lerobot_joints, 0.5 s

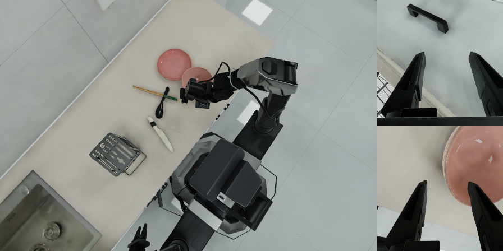R joints 29 94 -51 21 -22 -9, 290 -239 113, 37 -11 -92, 50 -81 30, 40. L joints 56 147 -28 0 -51 -101, 152 386 -63, 38 -67 -63, 22 73 -64, 48. Camera 142 39 995, 12 -16 -98, -80 -60 0
{"right_j1.pos": 29.0, "right_j2.pos": 94.4, "right_j3.pos": -50.5, "right_j4.pos": 20.7, "right_j5.pos": -21.7, "right_j6.pos": -9.2, "right_grip.pos": 38, "left_j1.pos": 56.5, "left_j2.pos": 147.4, "left_j3.pos": -28.1, "left_j4.pos": 0.0, "left_j5.pos": -51.0, "left_j6.pos": -100.7, "left_grip.pos": 45}

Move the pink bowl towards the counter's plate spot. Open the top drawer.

{"right_j1.pos": 29.0, "right_j2.pos": 94.4, "right_j3.pos": -50.5, "right_j4.pos": 20.7, "right_j5.pos": -21.8, "right_j6.pos": -9.2, "right_grip.pos": 38, "left_j1.pos": 50.0, "left_j2.pos": 164.5, "left_j3.pos": -36.1, "left_j4.pos": -0.6, "left_j5.pos": -65.7, "left_j6.pos": -109.3, "left_grip.pos": 45}
